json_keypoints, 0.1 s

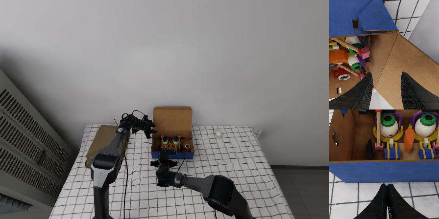R 343 54 85, 72 0 -69, 0 -100 0, 0. L 505 117 154, 35 -55 -76, 94 20 29, 31. Camera -67 48 936, 69 1 -73, 1 -100 0
{"right": {"points": [256.8, 53.6, 167.9, 343.1, 64.1, 84.5, 343.2, 44.1, 84.5]}, "left": {"points": [463.4, 183.7, 245.1, 529.2, 122.4, 161.6, 480.9, 112.3, 146.9]}}

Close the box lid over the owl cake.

{"right": {"points": [256.9, 53.5, 167.9, 343.1, 64.1, 84.6, 343.2, 44.1, 84.5]}, "left": {"points": [472.0, 195.2, 243.4, 539.4, 127.9, 165.8, 491.4, 110.3, 156.7]}}
